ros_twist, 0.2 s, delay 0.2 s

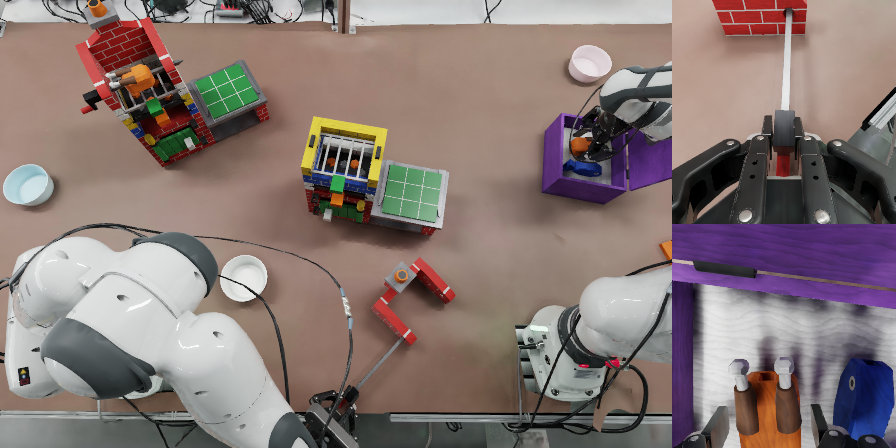R 510 -650 64, 0 16 -99, -100 2 0, 68. L -142 -4 41, 58 -51 -63, -68 -73 -4, 19. Camera -68 31 1063, 32 0 -95, 1 -100 0

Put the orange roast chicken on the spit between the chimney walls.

right_twist: {linear: {x: 0.002, y: 0.001, z: -0.010}, angular: {x: 0.00, y: 0.00, z: 0.00}}
right_gripper: {position: 0.028}
left_twist: {linear: {x: 0.000, y: 0.000, z: 0.000}, angular: {x: 0.00, y: 0.00, z: 0.00}}
left_gripper: {position: 0.000}
